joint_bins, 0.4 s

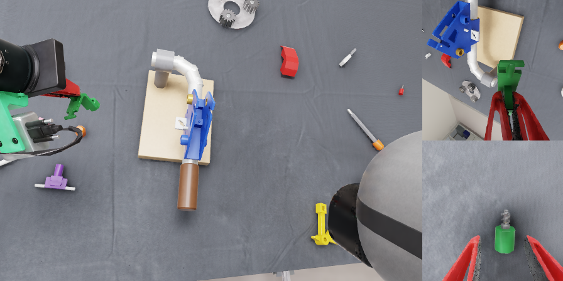R joints 0 96 -41 -43 -54 20, 231 -379 35, 17 16 -97, 72 -69 2, 34. L joints -53 107 -48 -15 62 121, 359 271 303, 19 -50 -84, 2 86 -51, 6. Camera 153 198 700, 31 -25 -92, -10 -97 24

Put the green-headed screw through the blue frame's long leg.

121 126 125 120 141 132 101 128 128 128 128 128 128 0
